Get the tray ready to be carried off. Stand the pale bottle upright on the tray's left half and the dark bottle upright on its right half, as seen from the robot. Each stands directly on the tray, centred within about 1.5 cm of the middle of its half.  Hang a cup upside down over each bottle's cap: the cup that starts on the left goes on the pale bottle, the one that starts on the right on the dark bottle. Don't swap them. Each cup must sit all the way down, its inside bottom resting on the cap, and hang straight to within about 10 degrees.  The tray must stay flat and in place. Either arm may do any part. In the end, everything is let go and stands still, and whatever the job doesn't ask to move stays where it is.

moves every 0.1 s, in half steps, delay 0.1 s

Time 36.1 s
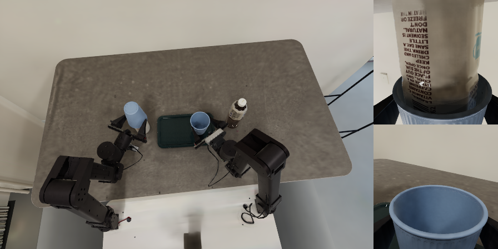C568 R509695334441503581580492559077 L447685337539500592408497539076

R502504502500502500460
R502504502500502500460
R502504502
hold
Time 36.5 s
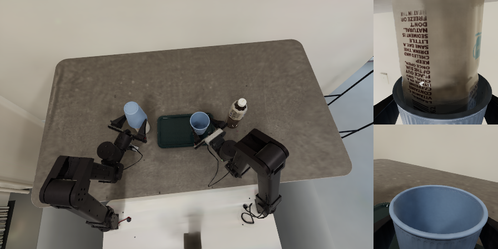C568 R509695334441503581580492559077 L447685337539500592408497539076

hold
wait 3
R502466500
R502430500
R500406498490498515490
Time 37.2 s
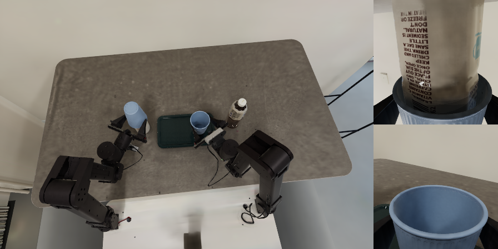C568 R509691335442503581581492558077 L447685336539500592408497539076

R500414498479498526490
R510416499471498533490
R522414500470500535490
R536416502470498537490
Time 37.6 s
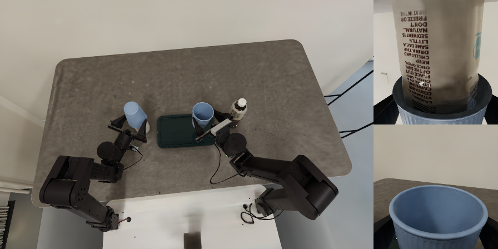C568 R512670335443502582581515556077 L447685336539500592408497539076

R544418500470498537490
R554422499470496539490
R560426498472496539490
R566434498472496539490
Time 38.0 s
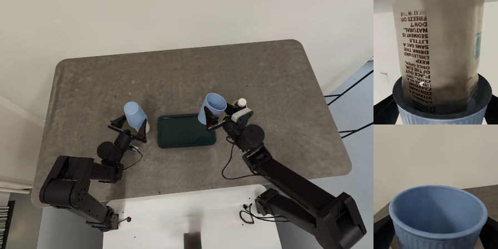C568 R524655336444502583575543550077 L447685336539500592408497539076

R567436496474494540490
R567448496474494538490
R563456496476494538490
R539470494483494526490
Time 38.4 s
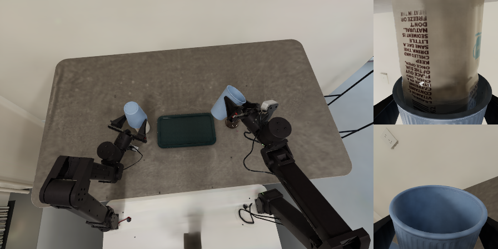C568 R537647338445503583564565541077 L447685336539500592408497539076

R535476493485494527490
R539480496485496529490
R535480495490496525490
R525486494490494523490
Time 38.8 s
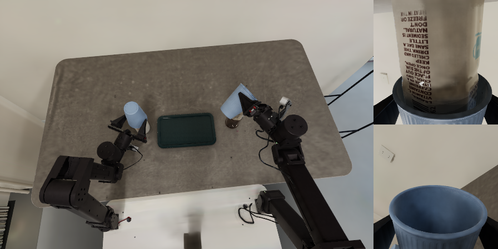C568 R546646338445504583552579531077 L447685336539500592408497539076

R521490494492494523490
R517492494492496521490
R513494493494496518490
R509496495494496516490
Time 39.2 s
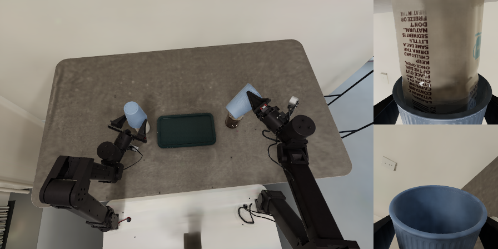C568 R551646338444503583541588524077 L447685336539500592408497539076

R505498494494496516490
R503500494494498516490
R503500494494498516490
R502498496497498514490
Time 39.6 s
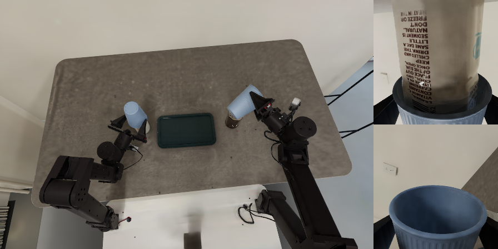C568 R552649338444503583532593518077 L447685336539500592408497539076

R500494496476496544490
R498488496455496574490
R497488494441498591490
R497488494438498594490
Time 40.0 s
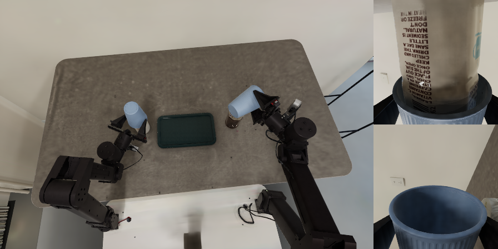C568 R553650338444503583501600497077 L447685336539500592408497539076

R496488496436498596490
R496490496436498598490
R496488496436498598490
R496488496436498598490
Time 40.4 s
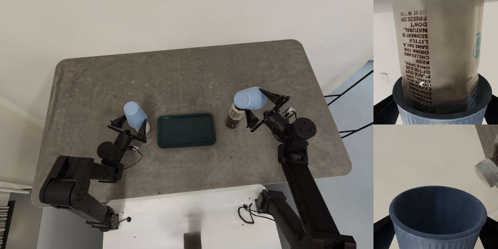C568 R554650339443503582446574460077 L447685336539500592408497539076

R494488495436498598490
R494488495436498598490
R496488496462498563490
R498490496485498529490
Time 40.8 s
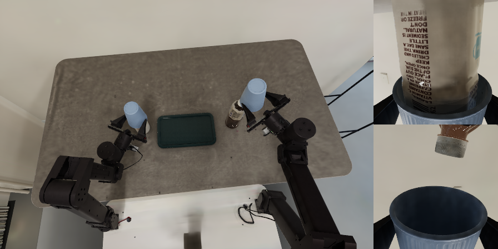C568 R554651338443503582418508443077 L447685336539500592408497539076

R498488496499498508490
R498490496
R496490496
R496490496
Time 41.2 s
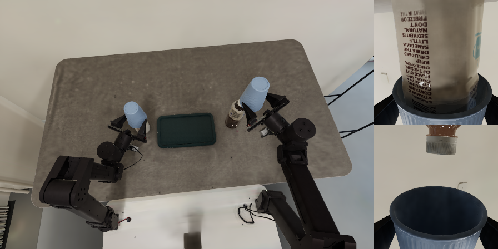C568 R554651338443502582418504443077 L447685336539500592408497539076

R498492496
R498494498
R498496498
hold
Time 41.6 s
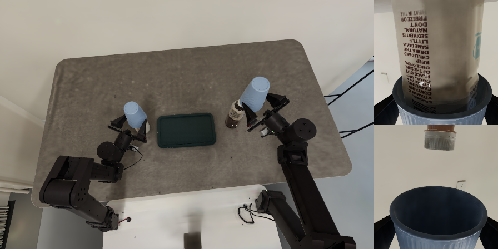C568 R553650338442501582418505442077 L447685336539500592408497539076

hold
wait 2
R490524517502500500490
R481546532504500500490
R478558538506502501490
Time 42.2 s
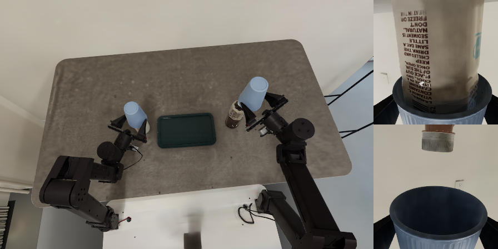C568 R552652340441501581419505441077 L447685336539500592408497539076

R490558525508504501490
R497562512508504501490
R502546504
R502546502
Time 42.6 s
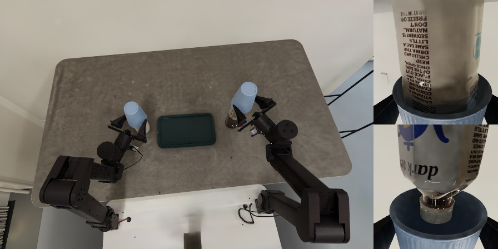C568 R549666344441500581419505441077 L447685336539500592408497539076

R504552502
R504558500
R504536500
R504528500
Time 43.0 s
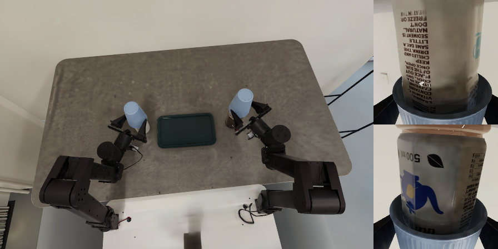C568 R549676344441499581419506441077 L447685336539500592408497539076

R504528500
R504528498
R504522498
R504520498
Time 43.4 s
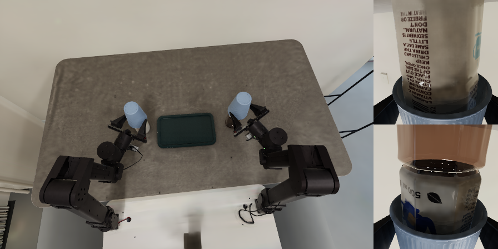C568 R549681344441498581419507441077 L447685336539500592408497539076

R506518501
R506518501
R504518498
R504518498
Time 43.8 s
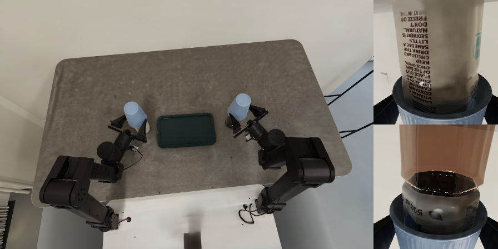C568 R549684344441498581419507442077 L447685336539500592408497539076

R504512498
R502508498
R502506498
R502506498
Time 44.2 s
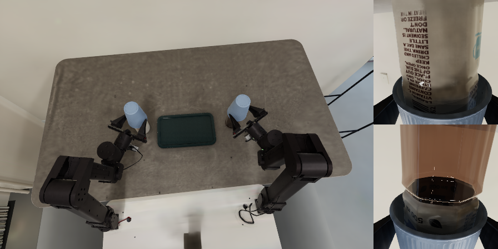C568 R549685344442497581419507442077 L447685336539500592408497539076

R502506498
R502506498
R502504498
hold
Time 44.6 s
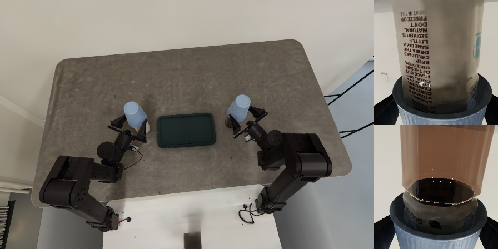C568 R549685344442498581419507442077 L447685336539500592408497539076

hold
hold
hold
R502500500500500500514 L500500500500500500514
R502500500498500500512 L500500500500500500512
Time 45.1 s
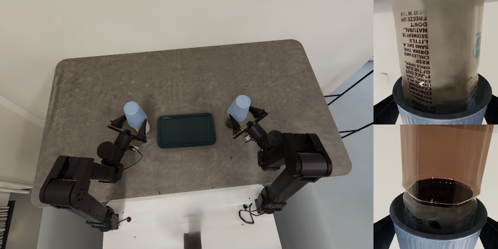C568 R550686344442498581419507442077 L447685336539500592408497539077

R500500500498500500510 L500500500500500500510
hold
hold
hold
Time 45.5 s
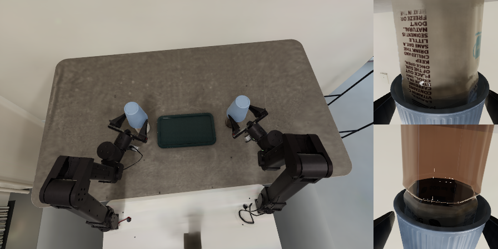C568 R550686344442498582418506442087 L447685336539500592408497539087

hold
R514500477499500492500 L490500475497500508500
R528500459499500486500 L480500454497500512500
R529502453500498484500 L481502448497502514500
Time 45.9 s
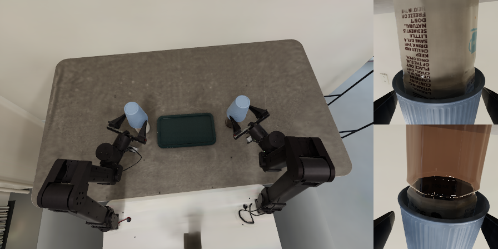C568 R552685342443500582418508444087 L446684334539501592408496539087

R513504471497496490500 L491506469495502510500
R508504477497496490500 L492506475495502510500
R512504475497498490500 L490506475495502510500
R512504475499498490500 L493506473497502508500
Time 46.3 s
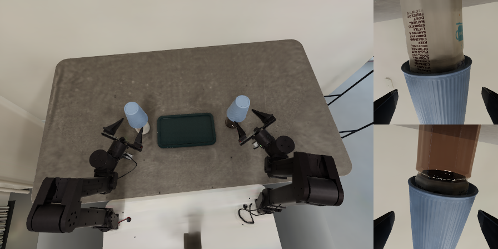C568 R556685336443505582419513443087 L443684327539505592408491539087

R508506479499498492500 L494506477497502508500
R506504482499496494500 L496506482497502506500
R506502484499496494500 L496504483497502506500
R506502484 L498506484497502506500
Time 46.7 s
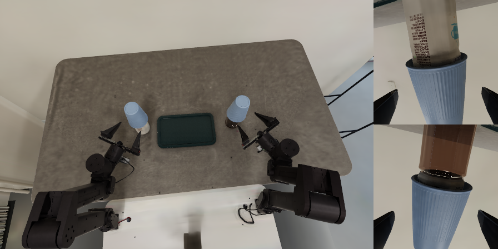C568 R558685332444508582419516443087 L441684323539507592409487539087

R506502484498498496500 L497504486
R506502484500498496500 L495504485498502504500
R503502490528494457500 L499504492516504546500
R498502496554488419500 L500504496533508590500
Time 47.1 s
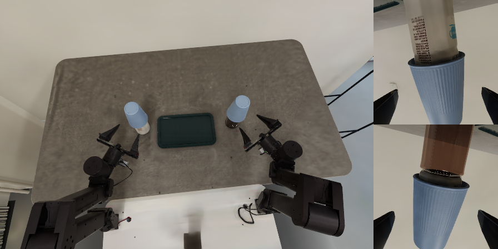C568 R560685330444509582421521443087 L440684321539508592410482540087

R498498498570486396500 L502504498545510615500
R498496500577486391500 L500502500550512621500
R498496500579486389500 L500502500552512624500
R498494502579486389500 L500498500554512626500
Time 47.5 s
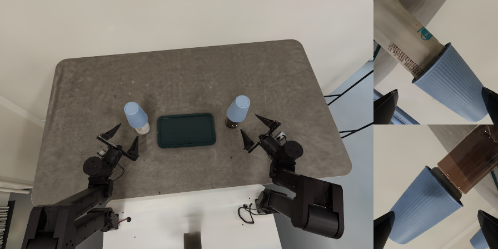C568 R560685329443511582455579459087 L440685320539510592446422532087

R498494502579486387500 L502496500554514626500
R500494502581486387500 L502498502554512626500
R500494502581486387500 L502498502552512624500
R500492502581486387500 L500496502554512624500
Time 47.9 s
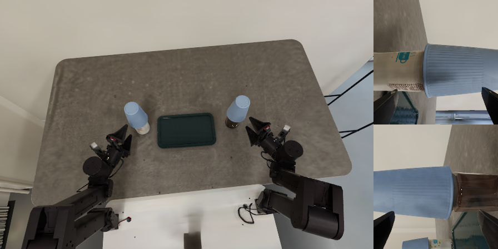C568 R559685329444511582521598501087 L440686320539511592518402504087

R498492502581486387500 L500496502554512626500
R498494502581486387500 L500496502554512626500
R500494502579486387500 L500496502554512626500
R500494502581486387500 L500496502554512626500
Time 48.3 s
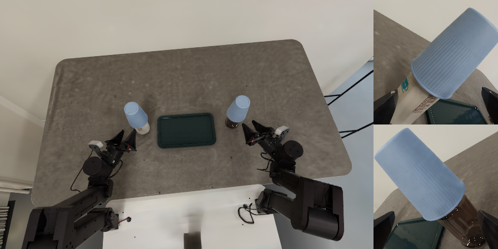C568 R558685329443510582576544547087 L440685320538511592584454471087

R500494502553492427500 L500498502534508582500
R498494502525496466500 L500498502516504538500
R498494502509498489500 L500498504505500511500
R500498500 L500496504
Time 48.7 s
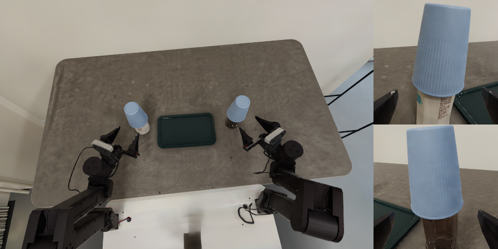C568 R558685328443510582582508556087 L440685320538511592592489463087

L502494502
L502494502
hold
hold
